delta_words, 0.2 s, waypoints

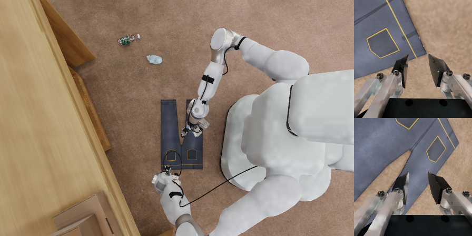R 45 1308 121, -27 88 -40, -64 -47 -61, 32. L -70 1352 -101, -5 99 12, -41 9 -91, 35. Camera 1441, 0 98 18, 100 0 0

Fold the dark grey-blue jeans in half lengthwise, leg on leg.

R left 21 up 1 away 32 tipaway 2 cw 6 tipright 3 open 1 L right 1 up 2 away 7 cw 6 tipleft 1 open 1
